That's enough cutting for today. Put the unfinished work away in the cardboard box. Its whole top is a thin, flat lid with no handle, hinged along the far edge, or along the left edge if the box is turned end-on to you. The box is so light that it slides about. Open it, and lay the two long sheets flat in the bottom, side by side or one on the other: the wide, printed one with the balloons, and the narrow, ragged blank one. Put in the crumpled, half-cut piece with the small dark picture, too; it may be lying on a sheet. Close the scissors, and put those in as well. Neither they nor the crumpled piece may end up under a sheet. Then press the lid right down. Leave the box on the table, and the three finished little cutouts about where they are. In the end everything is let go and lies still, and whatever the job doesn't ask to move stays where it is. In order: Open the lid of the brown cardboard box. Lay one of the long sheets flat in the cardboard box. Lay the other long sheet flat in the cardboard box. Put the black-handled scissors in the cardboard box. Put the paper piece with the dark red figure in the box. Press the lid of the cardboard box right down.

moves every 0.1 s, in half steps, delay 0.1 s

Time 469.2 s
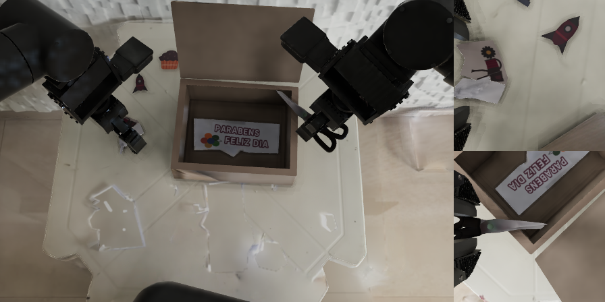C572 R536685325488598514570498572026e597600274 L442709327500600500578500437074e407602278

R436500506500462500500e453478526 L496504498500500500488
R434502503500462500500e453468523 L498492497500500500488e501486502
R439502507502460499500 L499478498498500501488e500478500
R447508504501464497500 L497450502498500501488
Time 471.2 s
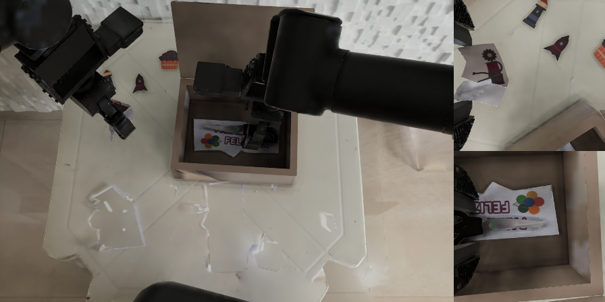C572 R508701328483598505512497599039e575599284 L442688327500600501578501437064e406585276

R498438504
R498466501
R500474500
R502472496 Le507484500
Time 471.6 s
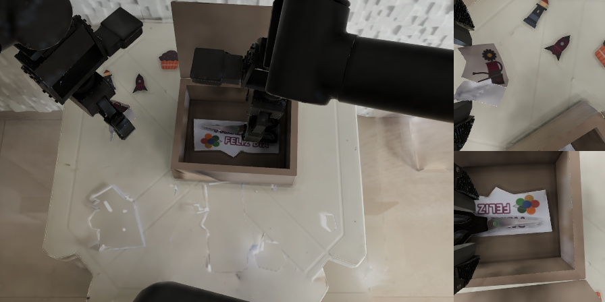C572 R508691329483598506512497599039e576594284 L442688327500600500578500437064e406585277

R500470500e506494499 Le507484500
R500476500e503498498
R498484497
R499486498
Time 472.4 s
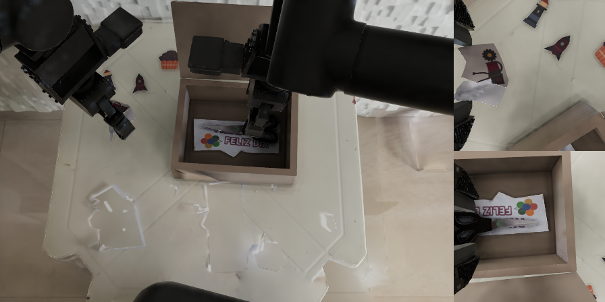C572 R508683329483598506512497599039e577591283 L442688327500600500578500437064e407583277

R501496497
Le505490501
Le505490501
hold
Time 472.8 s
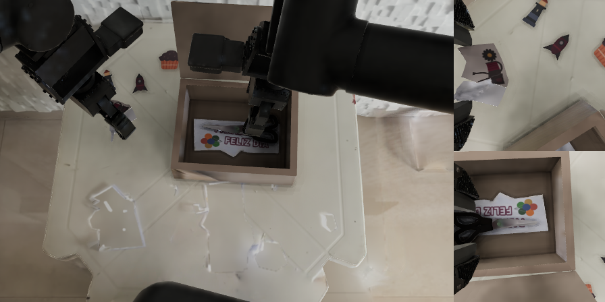C572 R508682329483598506512497599039e577590283 L442688327500600500578500437064e408582277

hold
hold
hold
hold
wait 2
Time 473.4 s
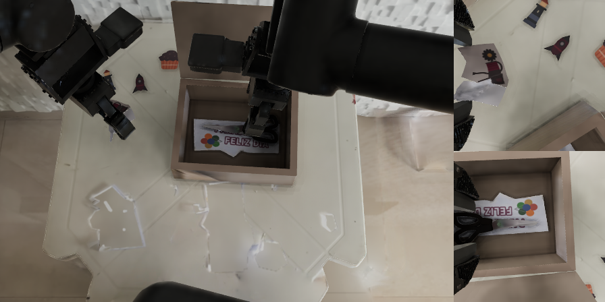C572 R508682329483598505512497599039e577590283 L442688327500600500578500437064e408582277

hold
R512476504501516502496
R526454508505530504500
R527448514509530506494 L529498494502492499500
R520456509506526506493 L559496485502482499500
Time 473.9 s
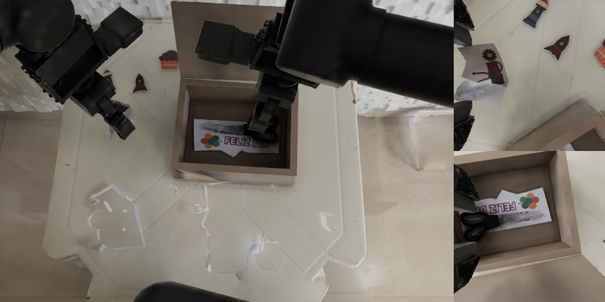C572 R512677329482598510526495597036e580590282 L443688327500600501578501438064e408582277

R516462507503524505494 L574494483503480498500
R511474510502516503500e508474493 L545498489502488499500
R513476513502516503493e511466491 L542498489502488499500
R523468519505522501494 L555496490504482500500
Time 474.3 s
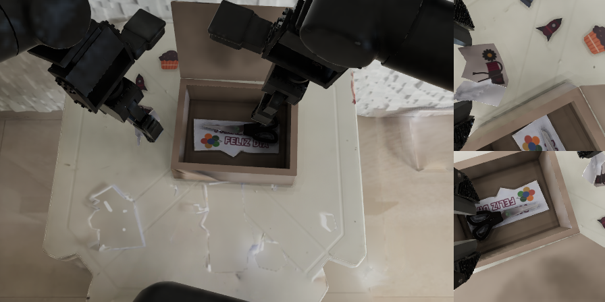C572 R514670330481597514539494592030e583589281 L455687325501600503585501448064e411581278

R526464519507526503495 L571494483503480498500
R515474514505516504500 L544496488502488499500e505508504
R515474514503516505494e512468488 L544500488502488499500e505512504
R518468515503520505494e511460487 L560502487503480498500
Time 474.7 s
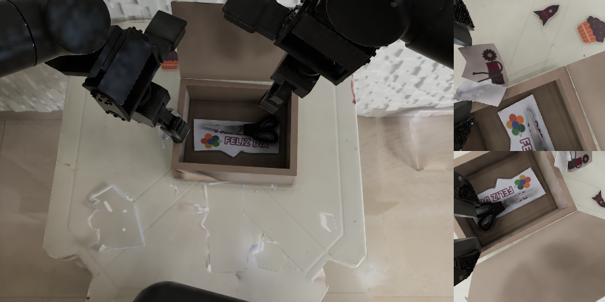C572 R518665332481596519552493585024e586586279 L465686323501600506591501458064e413580279

R529462529507524500495 L575500481502480499500
R520478518503518501500 L547500485502488499500
R515478517504518502494 L547504485502488499500e507518508
R520472521505522504494 L559506485502482499500e511528510
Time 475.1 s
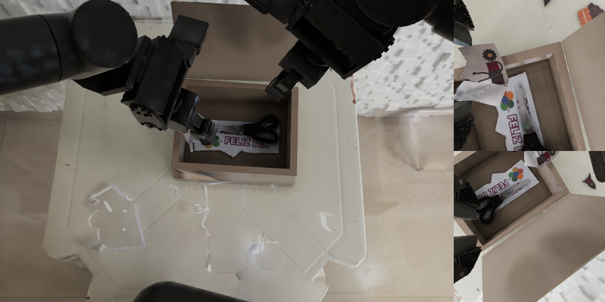C572 R521659334482596524563492577019e588580277 L477686320501600508595502470064e416581280

R524464525505524504500 L578508479502482496500
R518476517504516502500e507474489 L551506483501488497500
R517478520504516502495e507474489 L545514485501488497500
R520472521504522502495 L554526489503482498500e514554512
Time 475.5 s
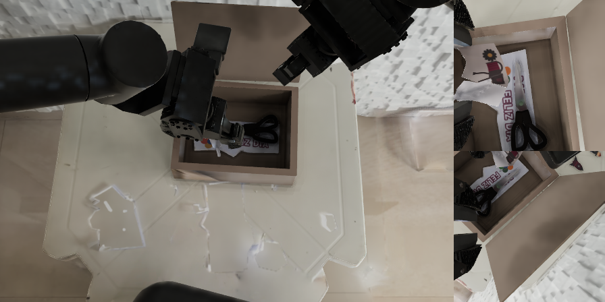C572 R524654337483595528573493568014e590577275 L488687318501599510598500481064e419586282

R525466529507526503500 L568534478502480499500e523572514
R517478520504516502500 L547524481499488498500
R517482520504516502500 L522538489
R517476525505522504500 L503560501502498499500e500560500
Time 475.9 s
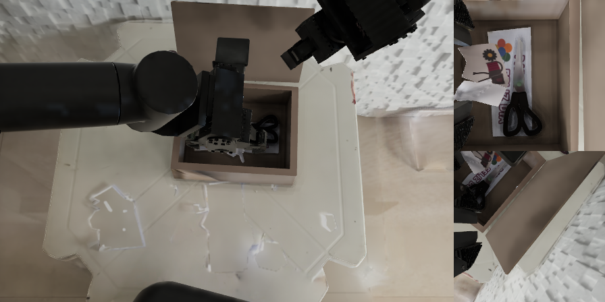C572 R527649341486594532581493558009e591574273 L498692316501599512600500491064e423595284

R521468532505526504500 L498580497500496500500e499576498
R515478521504516502500 L499556491
R519474531505522504495 L501528497
R522466540506534506495 L503518501
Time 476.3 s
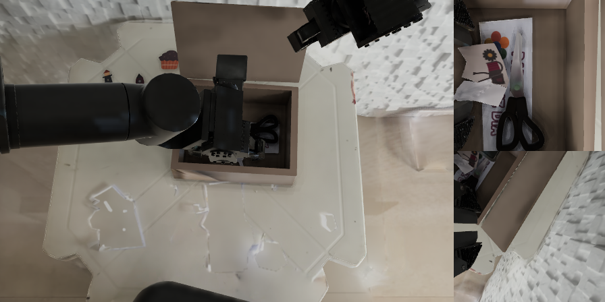C572 R530644345488592536589494545008e592572272 L498703315501599512600500493064e423605284

R525460557508540505495 L500514500500500500514e498524497
R519464559508538505500 L499510498500500500511e495524496
R501478560506538506500 L499502498499498498508
R488490561507538508500 L497496499
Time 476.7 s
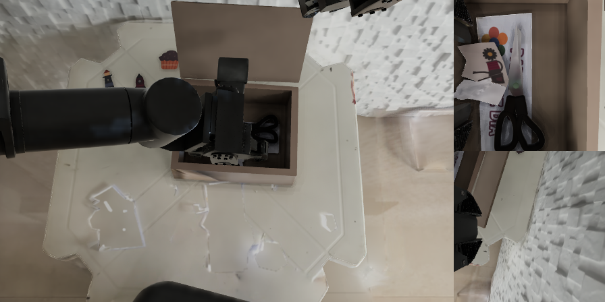C572 R533637355495590542598496520000e590571273 L498705315501599513600500493073e423607284

R473510540506534506500e477528523 L497466499
R470522520505530504500e486534520 L500444500
R461526505503522505500 L501436506
R473514502502512503500 L500462504e489500497
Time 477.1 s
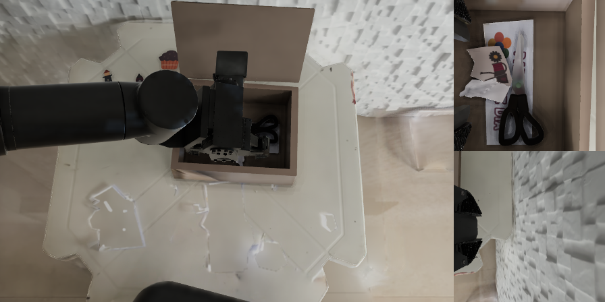C572 R529639363502588546600499496000e585574277 L498698315501599512600500494075e421605284

R490514506 L498470504e491506496
R500518512 L499474498
R503520512e498524508 L499472498
R503518510e498526508 L498474501
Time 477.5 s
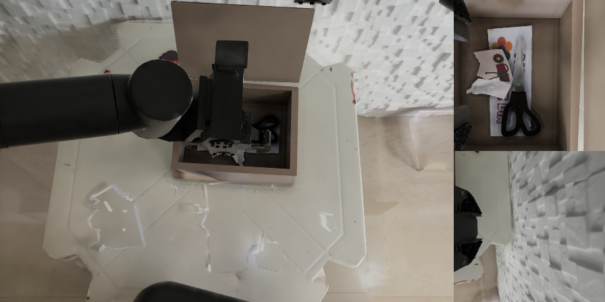C572 R526642364503588547600500493000e584576278 L498692315501599512600500494075e419604283

R500514507 L498478504
R501508509 L499482503
R501508509 L498482501
R501508506 L498482501
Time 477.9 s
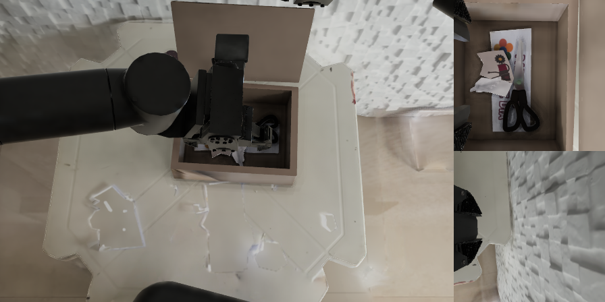C572 R526645365503588547600500493000e584579279 L498688315501599512600499494075e419602283

R501510506 L497484502
R501508506 L498488501
R502506503 L498494501
L498496501
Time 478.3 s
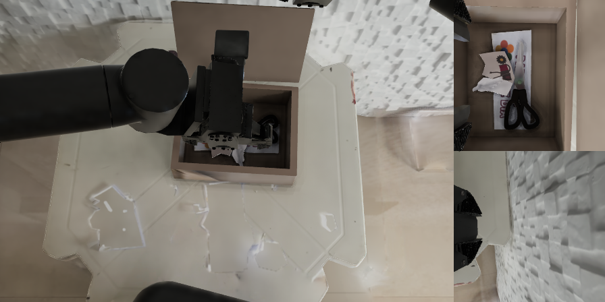C572 R526646366503588547600500493000e583580279 L498686315501599512600499494075e418601283

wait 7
R494500487 L491484477510500501500
R489500474 L485466455521502499500
R486498464 L482458443525502499500
R487494447 L477476446527502498500
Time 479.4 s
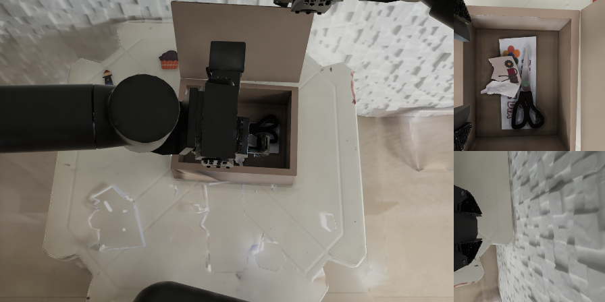C572 R526647363504588547600500492000e585580278 L496681310501598522600500494075e413600281

R489492432 L474496446526504496500
R489494423 L470508443524506497500e466492483
R489500423e538512482 L472510442522506498500e476490487
R489508423e536514483 L471506445525506499500
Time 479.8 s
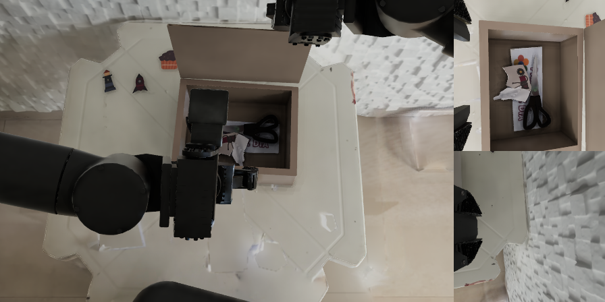C572 R525646350504588547600500492000e592580275 L491679300504591540600499491075e405599277

R490514425 L470506446522504498500
R491518426 L471510440521504497500
R492524428 L470510439522504498500e501530497
R493528430 L471514436521504499500e587448548
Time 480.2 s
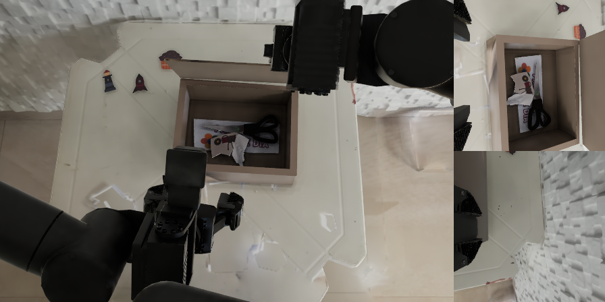C572 R524649337503588547600501492000e598583272 L486678291507582557599500488075e403601276

R495536433 L484512458509504499500
R496542435 L481506488506504506500e564444529
R494542440e506498494 L487504501e530472510
R496548447e501496497
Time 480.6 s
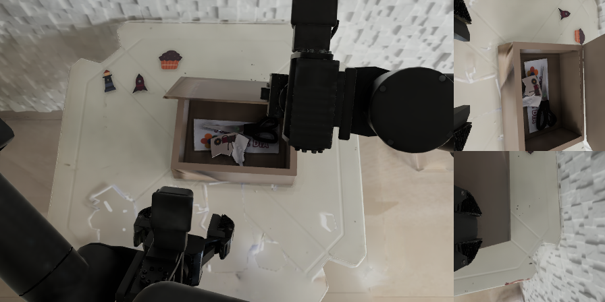C572 R523656324503588547600501492000e602586270 L483680284509578562599500487075e414595281

R498552450
R497552453
R498558457 Le523486507
R498564462 Le526482508
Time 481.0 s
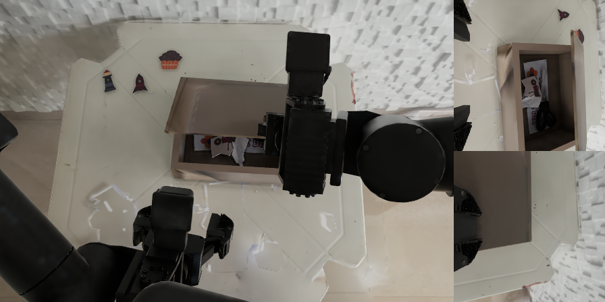C572 R522665316503588548600501492000e602588270 L483680284508578562599500487075e416593282

R498562462e488512512
R499564468e485512514
R499566479
R501566478 Le522486505
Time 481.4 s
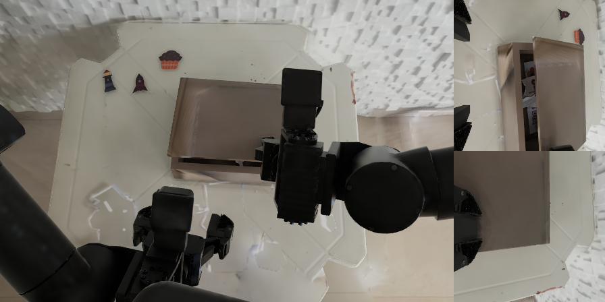C572 R521678311503588548600501493000e600592272 L483680284508578562599500486075e418591283

R501550483 Le525486506
R502536492
R501520497
R502510499e490488506
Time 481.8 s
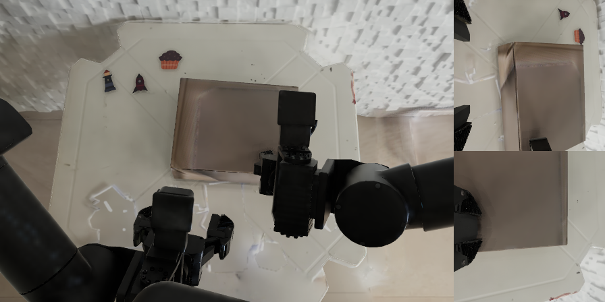C572 R521687308503588547600500493000e598596273 L483680284508578562599500486075e420590283

R500482500500500500520e497470502
R502460499499498498520
R498434497500498500537 Le514492503
R496424498503500501527 Le515492502
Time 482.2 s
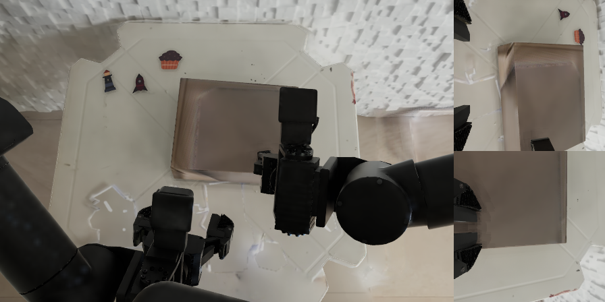C572 R522682308504589546600500493017e598592273 L483680284508578562599500486075e421589283

R495430496503498501518
R495456496503498501507
R496464498503500501522
R499466494500500500521e498462492
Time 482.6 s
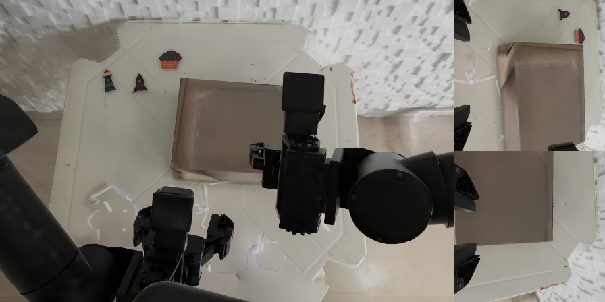C572 R522672307503588547600500493041e600586271 L483680284508578562599500486075e422588284

R497462499500498500516e497456490
R498468501502498499507
R499476498
R498480497
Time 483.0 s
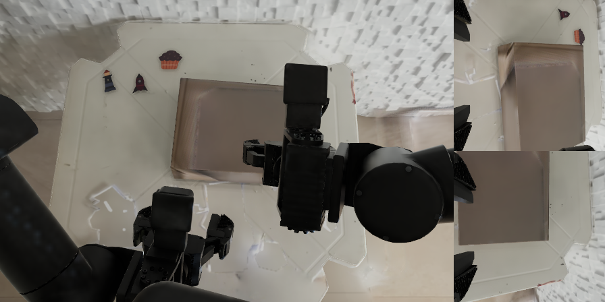C572 R521666307503589546600500493059e600580270 L483680284508578562599500486075e422588284

R499482498e496470493
R499484498e495468491
R502482499
R501486497
